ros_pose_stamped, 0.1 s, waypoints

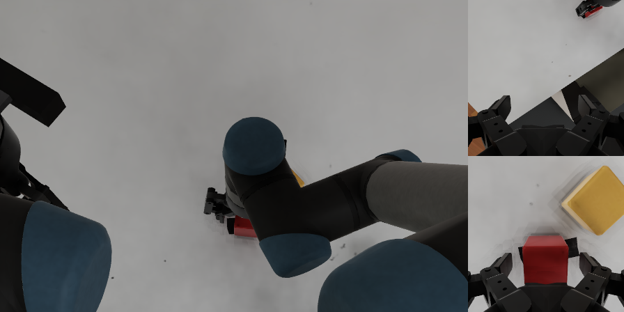R 377 -14 30, 0 -1 -100, -25 -97 1, 85. L 325 255 365, 1 -1 -100, -65 -76 0, 85. Camera 70 55 962, 42 -6 -91, -14 -99 0
right_pose: {position: {x: 0.3771, y: -0.0143, z: 0.0301}, orientation: {x: 0.992, y: -0.123, z: 0.000, w: 0.004}}
right_gripper: {position: 0.0849}
left_pose: {position: {x: 0.3246, y: 0.2548, z: 0.3652}, orientation: {x: 0.938, y: -0.346, z: 0.004, w: 0.001}}
left_gripper: {position: 0.0849}

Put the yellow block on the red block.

right_pose: {position: {x: 0.3855, y: -0.0256, z: 0.0804}, orientation: {x: 0.992, y: -0.126, z: 0.001, w: 0.003}}
right_gripper: {position: 0.0850}
left_pose: {position: {x: 0.3246, y: 0.2548, z: 0.3650}, orientation: {x: 0.938, y: -0.346, z: 0.004, w: 0.001}}
